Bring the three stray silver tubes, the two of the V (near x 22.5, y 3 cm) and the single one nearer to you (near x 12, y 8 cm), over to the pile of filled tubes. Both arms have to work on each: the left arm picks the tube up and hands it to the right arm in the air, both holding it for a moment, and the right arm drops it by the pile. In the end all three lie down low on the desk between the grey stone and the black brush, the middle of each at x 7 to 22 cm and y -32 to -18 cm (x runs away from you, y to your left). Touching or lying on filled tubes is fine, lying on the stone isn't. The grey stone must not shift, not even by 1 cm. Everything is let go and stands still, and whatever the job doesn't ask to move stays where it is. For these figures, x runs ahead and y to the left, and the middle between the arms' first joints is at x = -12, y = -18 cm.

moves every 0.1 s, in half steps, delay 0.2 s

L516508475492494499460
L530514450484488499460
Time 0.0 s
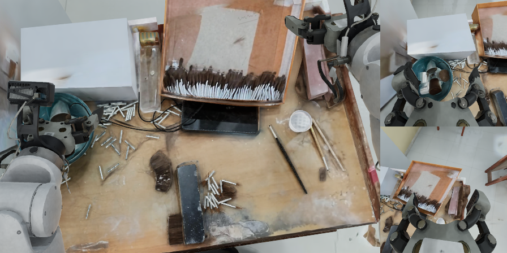C576 R558645342477558579596501527121e597662239 L438676306508560580600497492121e446671181

L536512450484490497460
L529520452486490497460
L526532446484488497460
L524534450484490497460
L518536451486490497465
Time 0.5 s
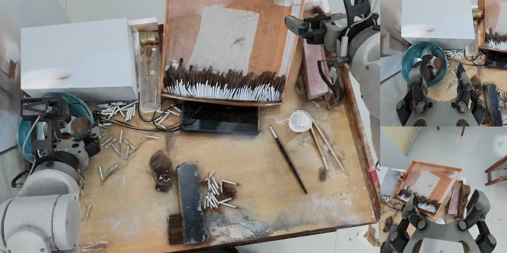C576 R558645342477558579596501527121e597662239 L444681293500570571600495504049e452670176

L516544447484488497479
L516542451484490497491
L513542455484490499500
L507542456486490499500
L509542461486492497500
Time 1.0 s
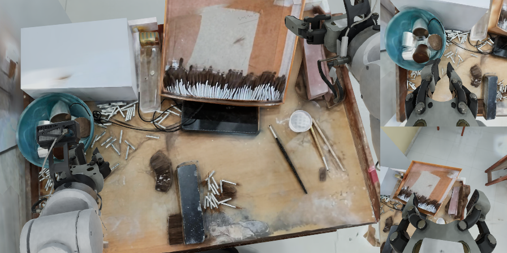C576 R558645342477558579596501527121e597662239 L447691281495579561599495515014e457668168

L504528472490494497500
L504524478492494499500
L501524480492494499500
L505524480490494497500e526496496
L501520484492494499500e528496498
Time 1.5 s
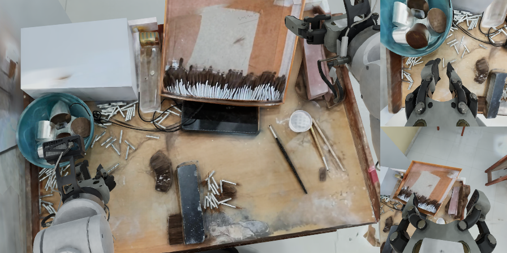C576 R558645342477558579596501527121e597662239 L448698274493584554598495521014e460667164

L501516486494496500500
L501516488494498500500
L501514488494496500500
L501514488494496500500
L503514488
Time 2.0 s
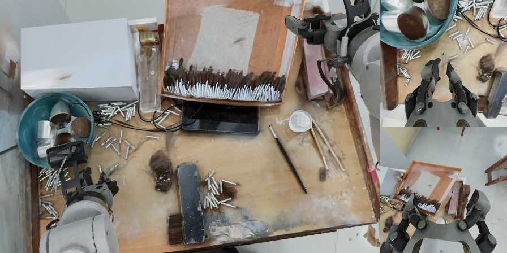C576 R558645342477558579596501527121e597662239 L448701271491586550597495525014e463666163

L501510492
L500506496
Le510500503
hold
hold
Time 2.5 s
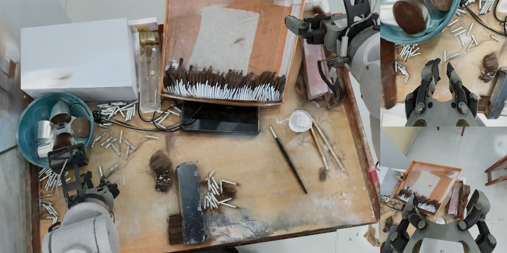C576 R558645342477558579596501527121e597662239 L448703270491587548596496526014e464666163

hold
hold
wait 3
R500500500500500500460 L499510510494498498500
R500500500500500500460 L499520520490498497500
R487506479504488500460 L498522528488500497500
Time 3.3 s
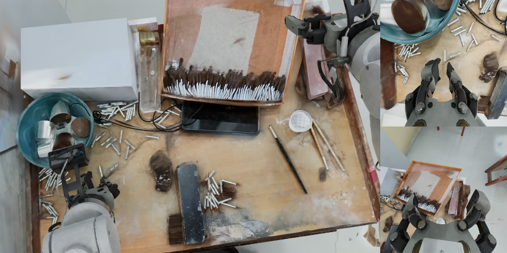C576 R558645342477558579596501527110e598662237 L448705269491589546596496527014e465666165

R473510460510476503460e547506455 L498524524486500495500
R470518448510472503460e556506442 L499516518492500495500
R474524446510472499460 L499510510
R470524446510472501468 L500506504
R470524446510472503482 L502506500
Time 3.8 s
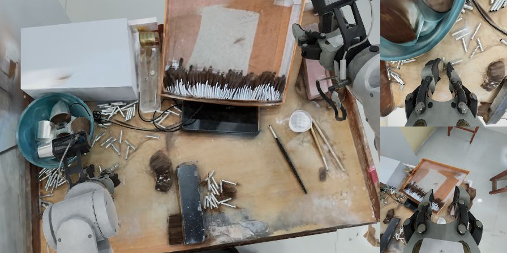C576 R552647334463552577590500543042e604663231 L448710273493592538596496527014e465669173

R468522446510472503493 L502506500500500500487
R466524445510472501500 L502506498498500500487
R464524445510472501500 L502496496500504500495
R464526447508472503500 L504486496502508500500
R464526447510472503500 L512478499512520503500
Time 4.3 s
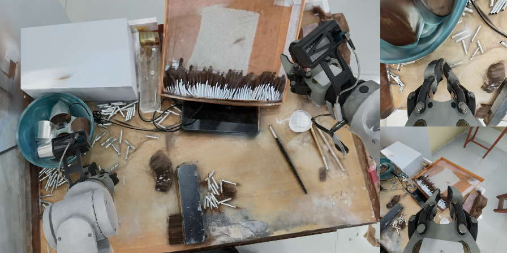C576 R542652320441542569574495567017e610666216 L448710274493592539596496526001e464669171

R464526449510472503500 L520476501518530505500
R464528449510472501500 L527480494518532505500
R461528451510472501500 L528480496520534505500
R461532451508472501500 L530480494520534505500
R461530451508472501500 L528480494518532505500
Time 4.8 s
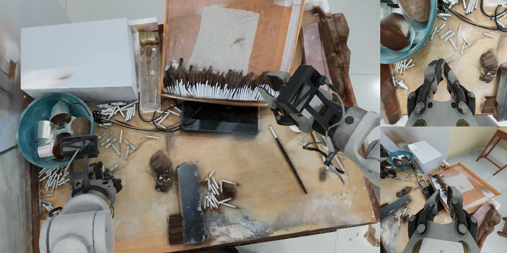C576 R532657307423533555554489583017e613665208 L452704275501585553600498502000e459667163

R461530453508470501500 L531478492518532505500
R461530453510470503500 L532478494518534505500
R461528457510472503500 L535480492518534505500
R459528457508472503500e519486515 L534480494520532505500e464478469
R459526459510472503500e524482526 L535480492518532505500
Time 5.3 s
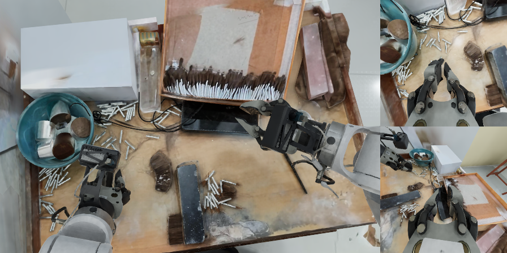C576 R521663295411527535531481593017e615664206 L461699276514575564596505472000e449662154

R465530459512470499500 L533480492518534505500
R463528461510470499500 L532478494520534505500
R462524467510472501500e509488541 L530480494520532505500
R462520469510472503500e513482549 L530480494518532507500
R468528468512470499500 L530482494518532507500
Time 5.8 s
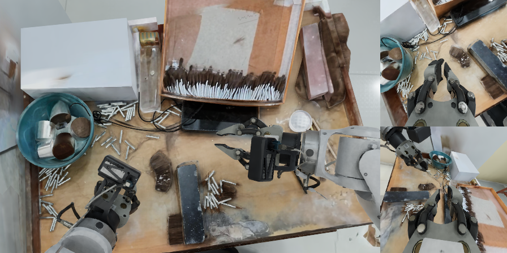C576 R512668286404523515509473596017e616663211 L469693275530565570585515449000e440657149

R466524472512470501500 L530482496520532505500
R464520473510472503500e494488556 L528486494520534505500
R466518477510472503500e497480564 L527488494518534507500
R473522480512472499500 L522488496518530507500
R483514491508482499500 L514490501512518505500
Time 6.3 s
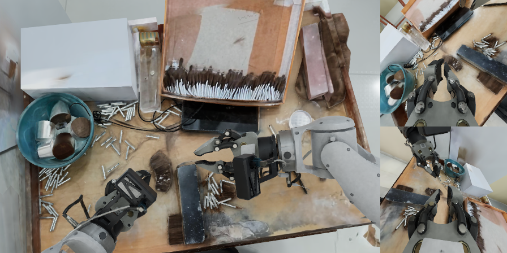C576 R502673277403520489483462591017e615660223 L479688274550554568563531429000e428653150

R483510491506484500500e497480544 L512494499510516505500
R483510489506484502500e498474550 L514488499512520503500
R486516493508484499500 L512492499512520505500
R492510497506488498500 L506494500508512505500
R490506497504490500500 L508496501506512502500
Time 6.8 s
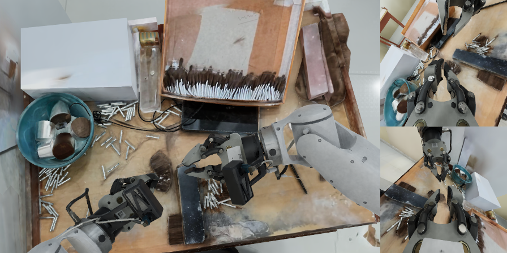C576 R498676274405520477470457585017e614656233 L483685274559549564550540423000e421652153

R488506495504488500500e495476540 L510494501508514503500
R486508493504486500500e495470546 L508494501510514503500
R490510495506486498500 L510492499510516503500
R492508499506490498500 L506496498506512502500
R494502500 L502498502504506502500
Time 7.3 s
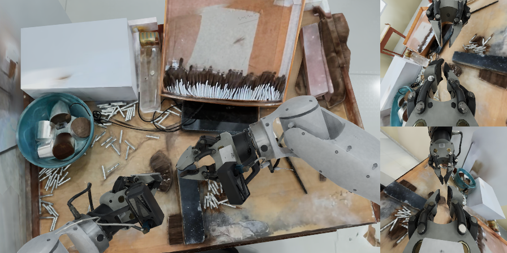C576 R495678272408521466460453579017e612652242 L486683273566545560539547421000e416651156

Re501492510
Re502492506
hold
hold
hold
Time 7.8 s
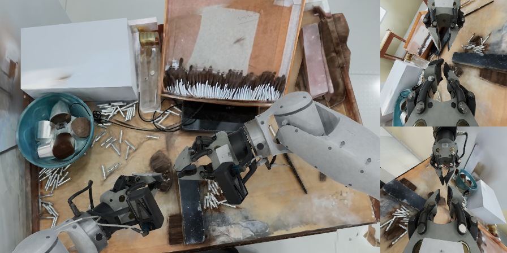C576 R494678272409521464459452577017e611651244 L487683273567545559537549421000e416650157

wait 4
L488502501492486497514
L476506500484472495513
L474506498483468491510
L474508498483468491500
L472510500482468493500
L472508498482468493500
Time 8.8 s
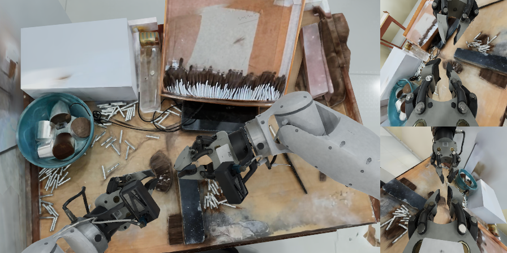C576 R494678272409521464459452577017e611651244 L481685274557549565552540424013e420651153

L472510498482466493500
L472512498482466493500
L474512498483468491500
L474512498483468491500
L472512500483468491500
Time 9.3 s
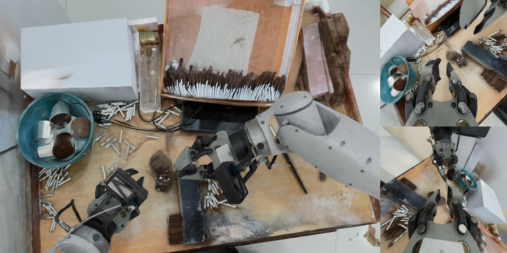C576 R494678272409521464459452577017e611651244 L472689274539558572575526438013e431653147

L474514500483468491500
L474514500482468493500
L478512500484468493500
L478510502485468491500
L478512502485468491500
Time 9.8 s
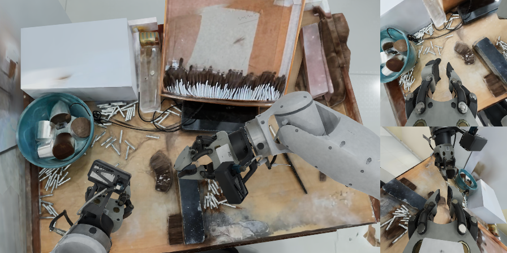C576 R494678272409521464459452577017e611651244 L463694273522568570591512460013e443656146

L478512504484468493500
L478514502482468493500
L480514503482468493500
L480514503484470493500
L490508503492482495500
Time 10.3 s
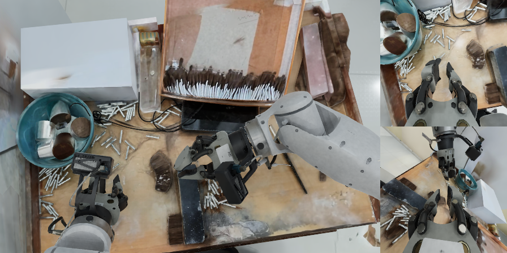C576 R494678272409521464459452577017e611651244 L456699272506577563599502488013e454661151

L492506501492484495500
L488508499488482495500
L490506501490480495500
L492504501494488498500
L496506502492488495500
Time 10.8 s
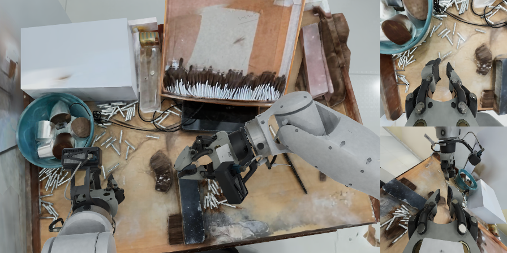C576 R494678272409521464459452577017e611651244 L451702272497584555600498509013e461664158

L492508501490482495500
L490508501490478495500
L494506500494486498500
hold
hold
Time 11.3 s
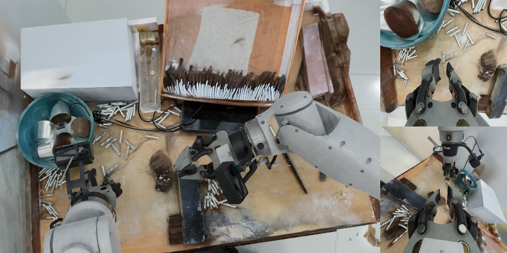C576 R494678272409521464459452577017e611651244 L450703271493587548597496522013e465666164

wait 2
L500504504496500498500
L499508508494500498500
L499510512494500498500
L501510508
L499510508494500498500
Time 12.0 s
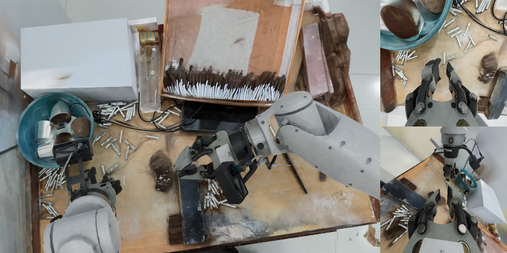C576 R494678272409521464459452577017e611651244 L450705272493589545597496522013e466667167

L500512506490500497500
L499512508492500497500
L500510506494500498500
L500510502
L502508502
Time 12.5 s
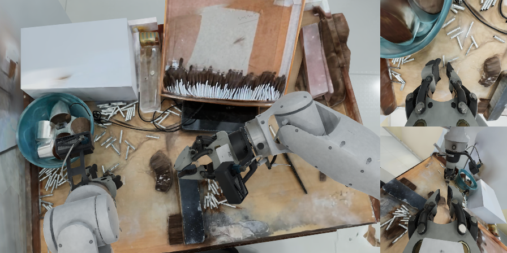C576 R494678272409521464459452577017e611651244 L450708273495592539597496523013e466669172

L502510500
L502510500
L502512498
L500512498
L500500500
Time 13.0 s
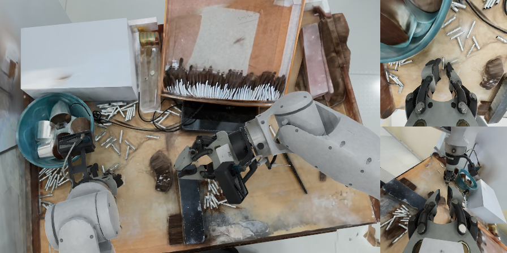C576 R494678272409521464459452577017e611651244 L450710274495592539597496523013e466669172

L500500500500500500500
hold
hold
hold
hold
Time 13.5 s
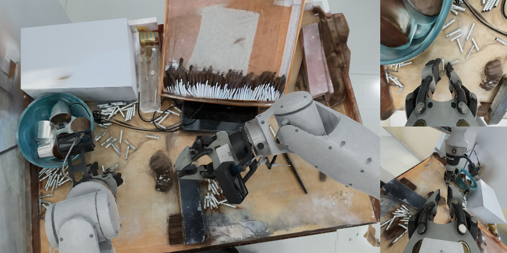C576 R494678272409521464459452577017e611651244 L449710275495592540597496523013e466669173

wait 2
L500502494
L501502490496500500500
L501504490
L500506496
L500506498500502500488
L500506498500502500488
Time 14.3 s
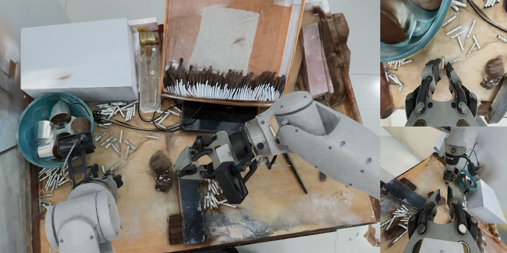C576 R494678272409521464459452577017e611651244 L450710274495592539597496523013e466669172

L502506496498500498495
L502506496
L502506496
L502506496
L502506496
L502506496
L502506496
L502506496
L502506496
L502506496
L502506496
L502506496
L502496496500504500500
L502486496502508500500
L510480499510520503500
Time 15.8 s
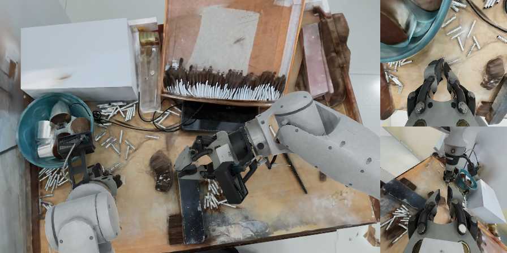C576 R494678272409521464459452577017e611651244 L450710274495592539597496522001e465669171

L518476501518528505500
L522480496520530505500
L524480496520532503500
L527480494518532505500
L527478494518532505500
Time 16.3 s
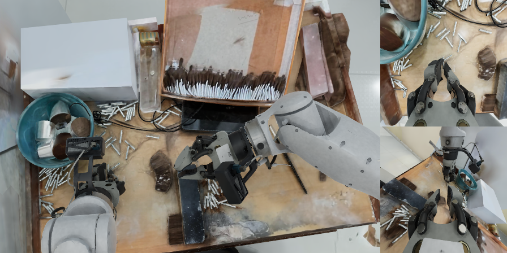C576 R494678272409521464459452577017e611651244 L454705275502586551600497501001e460667164

L530478494520532505500
L528480496520532505500
L530480494518532505500
L528478494518532505500
L530478494520532503500
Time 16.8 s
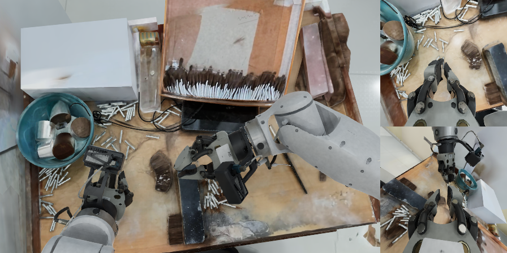C576 R494678272409521464459452577017e611651244 L461699275515576563596505472001e451662154

L530480494520532505500
L528482494518532505500
L530480496518532505500
L528480496520530505500
L526480496520532507500
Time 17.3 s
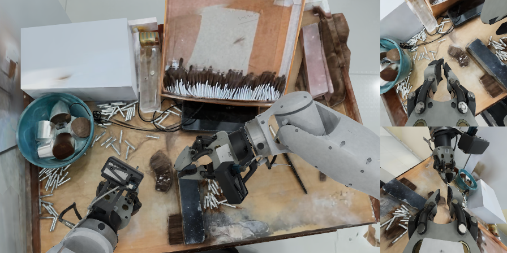C576 R494678272409521464459452577017e611651244 L471693275533565569582516445001e439657149

L527484494518532507500
L524484496520532507500
L522484498520532505500
L522484500520532505500
L520486499520530507500
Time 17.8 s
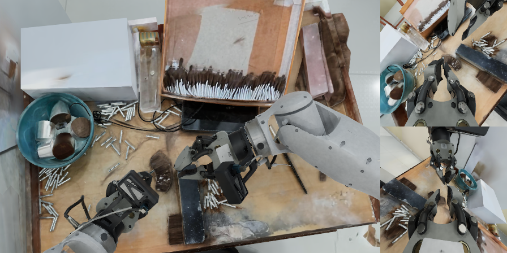C576 R494678272409521464459452577017e611651244 L480688274551554567562531428001e427653150

L520486499520530507500
L520486499520532505500
L516486499520532507500
L506494500512518505500
L500498502504506502500
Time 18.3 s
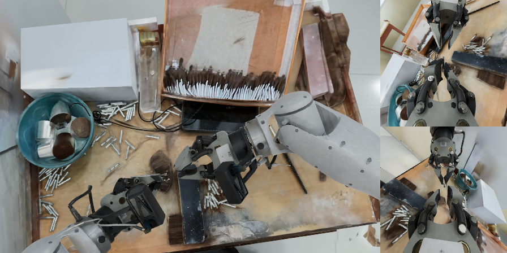C576 R494678272409521464459452577017e611651244 L487683273566545560539547421001e418651155

hold
hold
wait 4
R492502497
R484502495
R482502493
